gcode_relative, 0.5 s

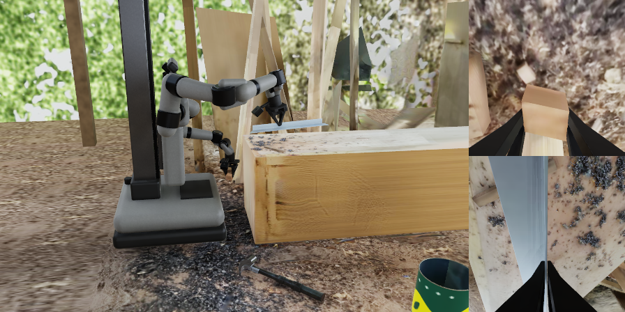R 460 -74 523, 25 6 -97, -21 98 1, 2. L 292 366 99, 0 -1 -100, -90 44 0, 36. Camera 10 -1809 1018, 13 93 -34, 99 -14 0

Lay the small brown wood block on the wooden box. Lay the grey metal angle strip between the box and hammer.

T1 G91 G1 X-11.4 Y-129.2 Z-17.1 A0.9 B0.1 C-6.1 S0.0
T2 G91 G1 X18.2 Y-26.0 Z118.5 A-0.5 B-0.7 C-20.8 S0.0
